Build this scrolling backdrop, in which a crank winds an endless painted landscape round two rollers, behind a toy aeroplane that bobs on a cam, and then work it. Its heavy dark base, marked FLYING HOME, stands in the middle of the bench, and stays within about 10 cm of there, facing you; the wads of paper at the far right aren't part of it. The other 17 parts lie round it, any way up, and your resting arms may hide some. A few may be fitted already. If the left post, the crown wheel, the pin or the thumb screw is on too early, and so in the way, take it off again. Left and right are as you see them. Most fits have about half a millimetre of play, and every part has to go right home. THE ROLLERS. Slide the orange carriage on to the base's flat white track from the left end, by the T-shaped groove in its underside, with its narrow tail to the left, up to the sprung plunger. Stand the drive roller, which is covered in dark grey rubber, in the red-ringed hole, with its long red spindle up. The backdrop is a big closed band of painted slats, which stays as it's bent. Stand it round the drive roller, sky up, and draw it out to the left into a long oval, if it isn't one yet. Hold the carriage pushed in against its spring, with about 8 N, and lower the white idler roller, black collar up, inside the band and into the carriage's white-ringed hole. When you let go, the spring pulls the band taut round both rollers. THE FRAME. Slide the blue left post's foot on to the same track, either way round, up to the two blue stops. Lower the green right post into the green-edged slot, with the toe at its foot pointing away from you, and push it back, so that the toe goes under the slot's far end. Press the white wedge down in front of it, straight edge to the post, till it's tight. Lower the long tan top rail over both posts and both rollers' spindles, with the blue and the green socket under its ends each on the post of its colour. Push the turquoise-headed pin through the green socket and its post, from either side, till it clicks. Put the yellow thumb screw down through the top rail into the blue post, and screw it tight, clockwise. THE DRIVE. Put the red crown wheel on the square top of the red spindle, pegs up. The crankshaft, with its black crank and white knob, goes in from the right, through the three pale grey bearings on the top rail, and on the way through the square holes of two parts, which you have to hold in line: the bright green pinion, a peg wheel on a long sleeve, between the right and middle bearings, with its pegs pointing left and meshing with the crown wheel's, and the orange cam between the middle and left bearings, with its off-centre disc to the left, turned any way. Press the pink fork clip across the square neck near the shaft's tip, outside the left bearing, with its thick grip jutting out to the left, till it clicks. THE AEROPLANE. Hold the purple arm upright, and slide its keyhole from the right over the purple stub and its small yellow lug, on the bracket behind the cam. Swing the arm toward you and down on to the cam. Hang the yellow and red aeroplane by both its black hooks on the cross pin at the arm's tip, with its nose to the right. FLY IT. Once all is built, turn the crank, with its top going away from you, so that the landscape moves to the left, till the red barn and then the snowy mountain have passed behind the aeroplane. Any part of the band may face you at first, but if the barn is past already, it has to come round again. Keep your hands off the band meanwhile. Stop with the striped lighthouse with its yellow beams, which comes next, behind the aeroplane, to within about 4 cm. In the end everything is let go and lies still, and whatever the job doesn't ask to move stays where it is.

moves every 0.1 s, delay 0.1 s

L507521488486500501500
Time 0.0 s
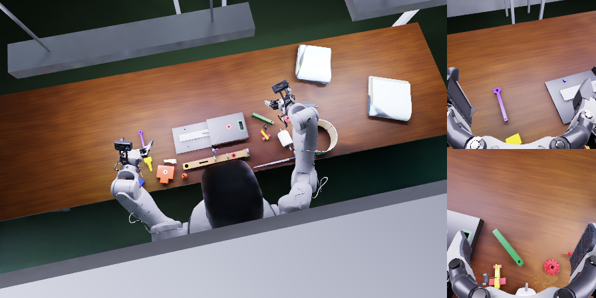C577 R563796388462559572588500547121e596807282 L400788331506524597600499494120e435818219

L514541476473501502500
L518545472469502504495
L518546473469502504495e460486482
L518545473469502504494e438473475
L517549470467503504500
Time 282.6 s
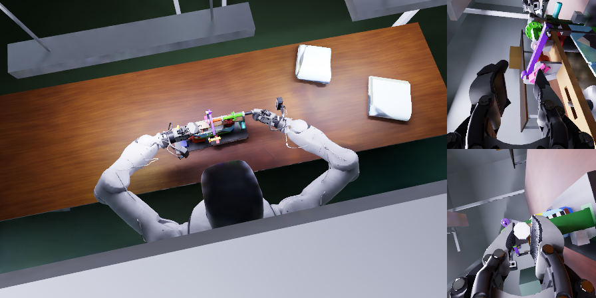C577 R538817374415518550507597476017e623755290 L470799344594505533500599487028e396739268

R504499485
R504496486
R504493487
R503490489
R503488490
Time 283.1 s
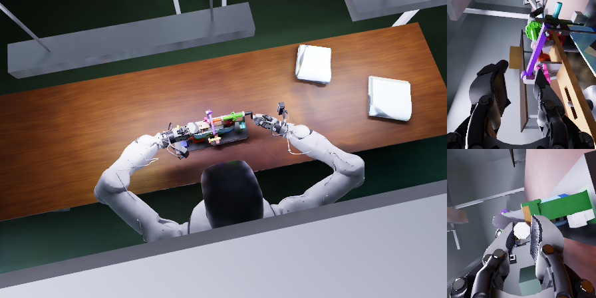C577 R539816367415518550507597476017e627754285 L470799344594505533500599487028e396739268

R502486493
R502485495
R501484498
R500483501
R500483504
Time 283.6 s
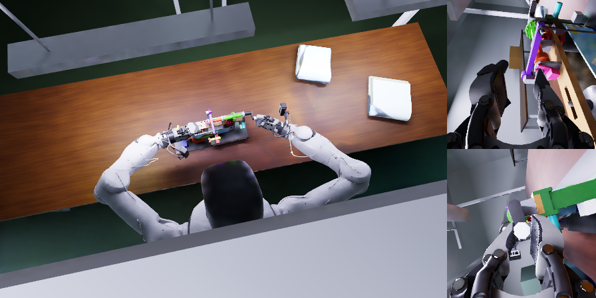C577 R540810364415519549507597475017e631753279 L470799344594505533500599487028e396739268

R499483507
R498484510
R498485512
R497488514
R497491516
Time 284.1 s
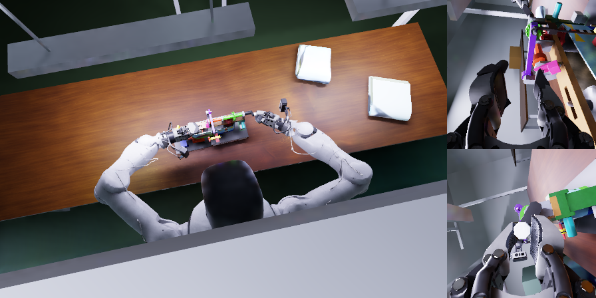C577 R539803368415518549507597475017e631752279 L470799344594505533500599487028e396739268

R497495517
R496498516e494503510
R497502516e493505511
R497505515
R498504509
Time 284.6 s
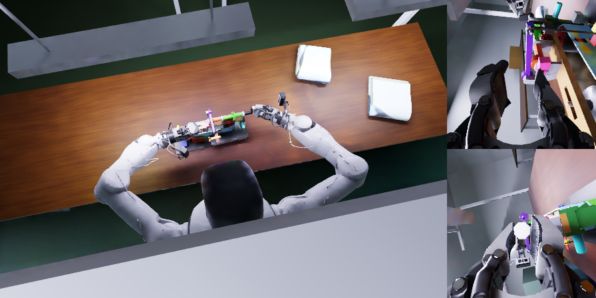C577 R537802375415518549506597476017e627753284 L470799344594505533500599487028e396739268

R499505507
R499506507
R499507507
R499504504
R500504503
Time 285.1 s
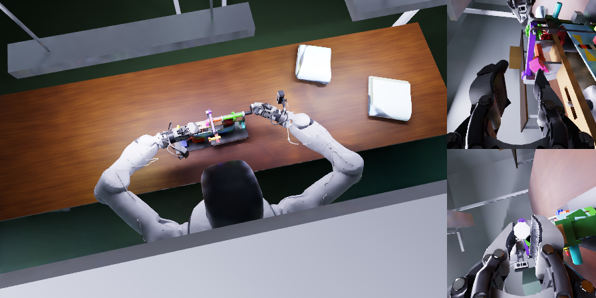C577 R537805379415518550506597476017e625753288 L470799344594505533500599487028e396739268

R500506503
R500507503
R500506502
R500506502
R500504501
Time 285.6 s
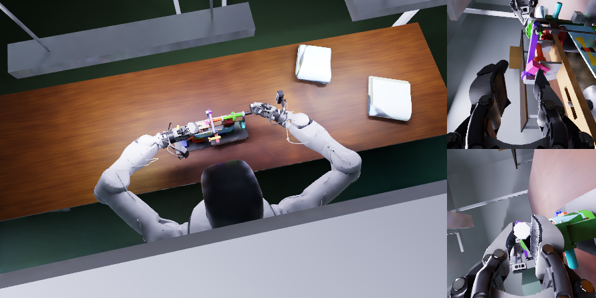C577 R536807380415518550506597476017e623754290 L470799344594505533500599487028e396739268

hold
hold
hold
R500500500499501500524 L493492492
R500500500499501500524 L486485484
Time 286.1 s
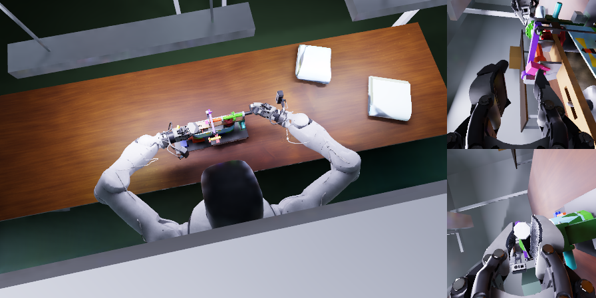C577 R537808380415518550506597476020e623754290 L469798343594505533500599487028e395739267

R511497491500499500516 L481481482
R521494483 L483482481
R518496489 L490488489e487497480
R515495490 L491490490e488500481
R514494487 L490488489
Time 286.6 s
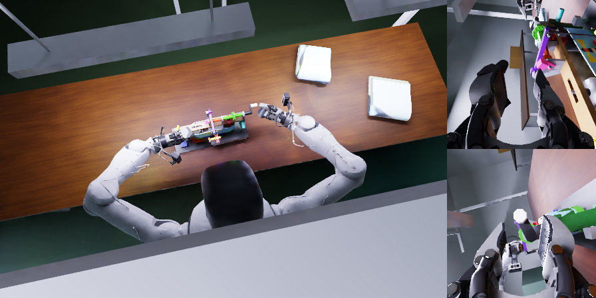C577 R544807376416518550506597476039e628754284 L462791335594505533499599487028e389734257

R517495489 L490488489
R511496492 L494492492
R503497496 L495494493
R498498498 L495494493
R497499498 L495494494
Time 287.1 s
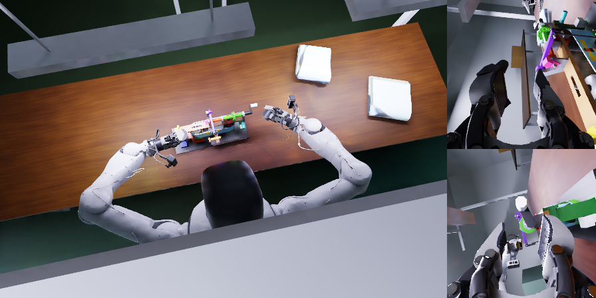C577 R550805373416518551506597476039e631754278 L458787331594505534500599487028e385733250

R497499498 L496495494
R497499498 L496496494
L496496495
L496496495
L497496495
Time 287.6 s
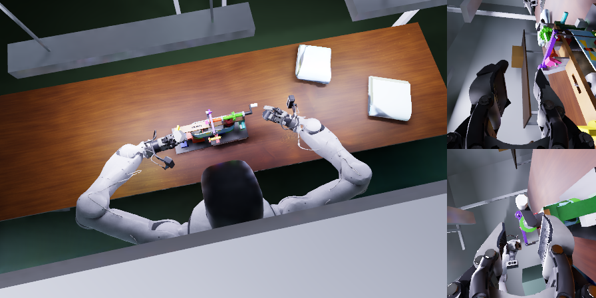C577 R549805373415518550506597476039e631754278 L456784329594505534500599487028e384732247

L499498497
hold
hold
hold
hold
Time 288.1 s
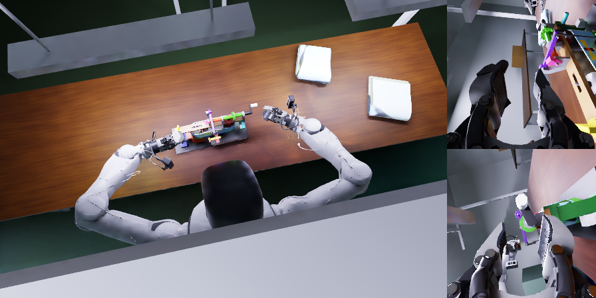C577 R549805372415518550506597476039e631754278 L455784328594504534500599487028e383732245

hold
hold
hold
hold
hold
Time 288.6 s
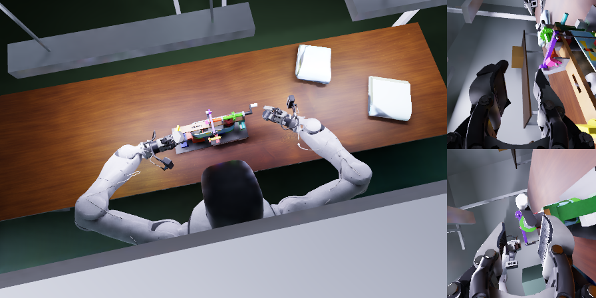C577 R549805372415518550506597476039e631754278 L455784328594505533500599487028e383732245

hold
hold
hold
hold
hold
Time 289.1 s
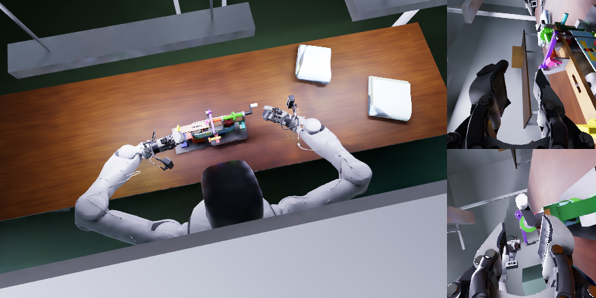C577 R549805372415518550506597476039e631754278 L455784328594505533500599487028e383732245

done
